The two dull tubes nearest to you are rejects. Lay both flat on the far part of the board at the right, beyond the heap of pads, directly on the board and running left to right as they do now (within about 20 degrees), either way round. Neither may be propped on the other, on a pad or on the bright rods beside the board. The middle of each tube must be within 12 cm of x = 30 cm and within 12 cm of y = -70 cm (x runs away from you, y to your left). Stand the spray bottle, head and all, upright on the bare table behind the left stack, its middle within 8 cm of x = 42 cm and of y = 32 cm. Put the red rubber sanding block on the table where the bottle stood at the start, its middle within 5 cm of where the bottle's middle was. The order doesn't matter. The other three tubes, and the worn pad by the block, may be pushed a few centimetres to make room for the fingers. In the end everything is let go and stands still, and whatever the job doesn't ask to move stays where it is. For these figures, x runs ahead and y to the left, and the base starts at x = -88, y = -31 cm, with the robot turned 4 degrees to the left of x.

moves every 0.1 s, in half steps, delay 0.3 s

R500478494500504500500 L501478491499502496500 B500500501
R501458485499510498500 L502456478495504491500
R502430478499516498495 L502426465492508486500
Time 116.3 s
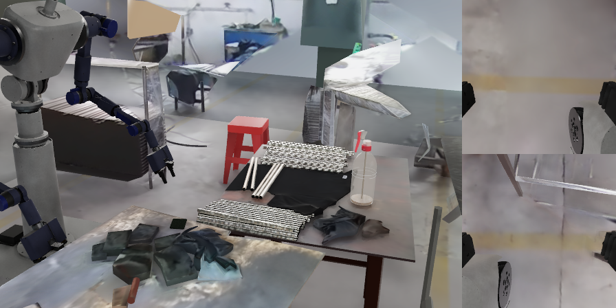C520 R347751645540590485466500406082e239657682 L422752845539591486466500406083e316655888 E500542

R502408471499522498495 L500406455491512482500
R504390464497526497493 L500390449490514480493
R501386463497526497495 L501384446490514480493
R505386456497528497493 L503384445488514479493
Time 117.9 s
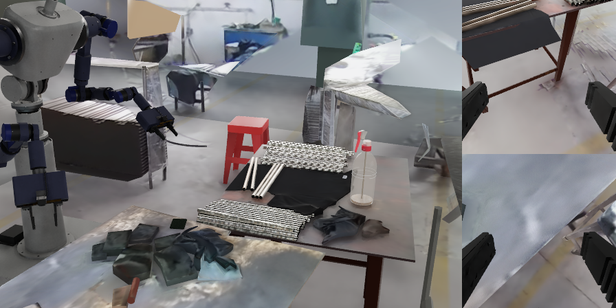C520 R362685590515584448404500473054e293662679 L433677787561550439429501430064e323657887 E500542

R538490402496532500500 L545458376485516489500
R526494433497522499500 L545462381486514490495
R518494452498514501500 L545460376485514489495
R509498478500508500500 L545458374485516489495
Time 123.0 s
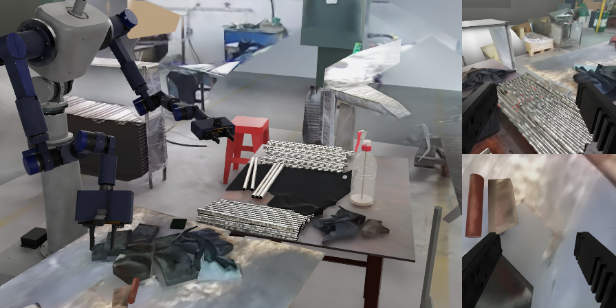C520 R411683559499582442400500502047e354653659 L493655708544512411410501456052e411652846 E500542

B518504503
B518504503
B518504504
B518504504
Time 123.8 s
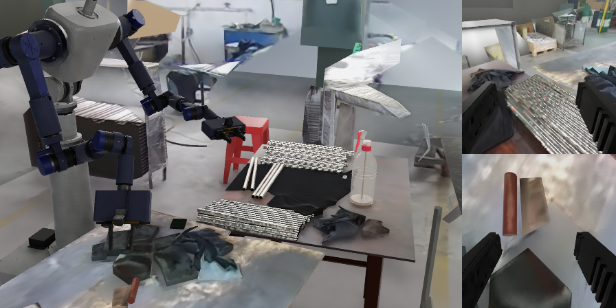C520 R424683559500582442400500501047e365653658 L503655709545512411411501455052e420652846 E500542

B514503503
B509503502
hold
hold
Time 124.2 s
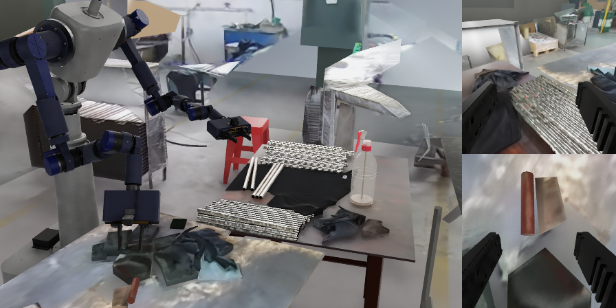C520 R430683559500582442400500500047e370653658 L509655710545512412411501454052e424652846 E500542

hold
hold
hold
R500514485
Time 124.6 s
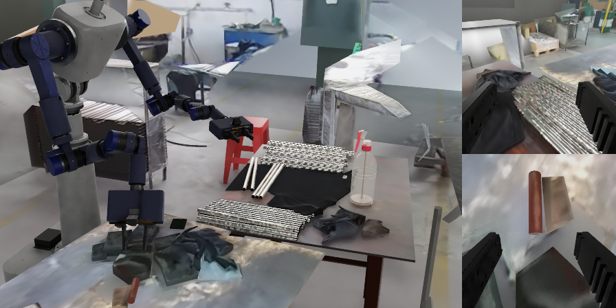C520 R431683560500582442400500500047e371653657 L510655710545512412411501454052e425652846 E500542

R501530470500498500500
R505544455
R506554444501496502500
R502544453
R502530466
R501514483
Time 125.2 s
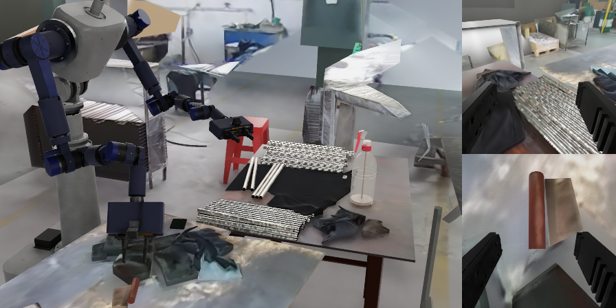C520 R432693551501582443400500498047e371652653 L510655710546512412411501454052e425652846 E500542

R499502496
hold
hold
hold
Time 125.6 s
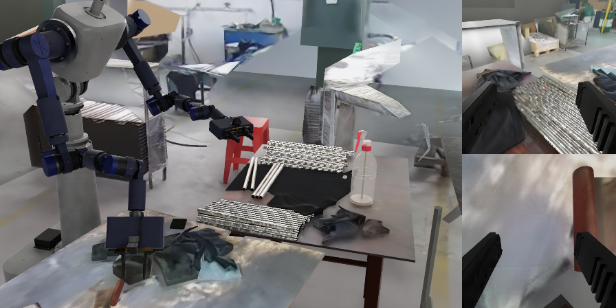C520 R433697547501582443400499498047e371651649 L510655710546512412411501454052e425652846 E500542

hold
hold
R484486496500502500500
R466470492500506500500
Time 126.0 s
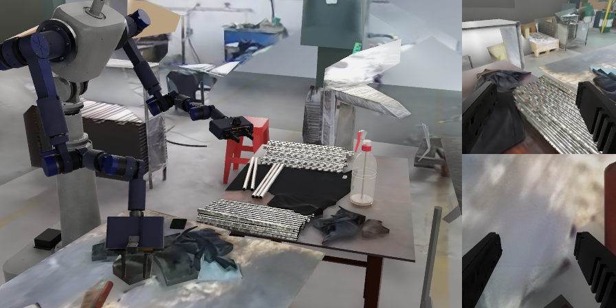C520 R433697547501582443400499498047e371651649 L510655710546512412411501454052e425652846 E500542

R439484485498510501500
R418502479500514500500
R435512484500512500500
R455516489500508500500
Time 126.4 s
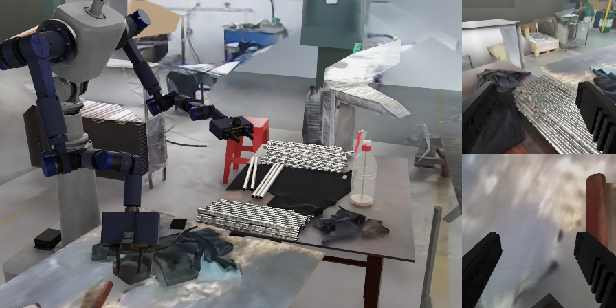C520 R426692545499581442400500502047e369652649 L510655711546512412411501454052e425652846 E500542

R477512494
R494504500
hold
hold
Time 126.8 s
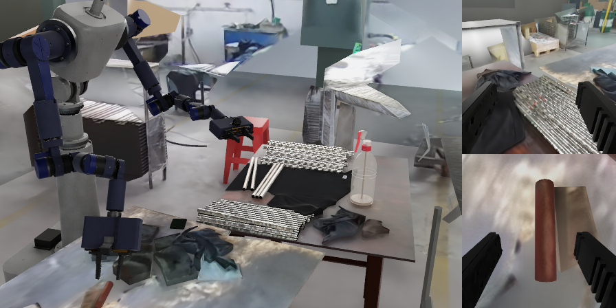C520 R415695542494582443400499509047e365655649 L510655710546512412411501454052e425652846 E500542

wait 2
R500514492500498500500
R499528484
R497530482
R499524484
R500520485
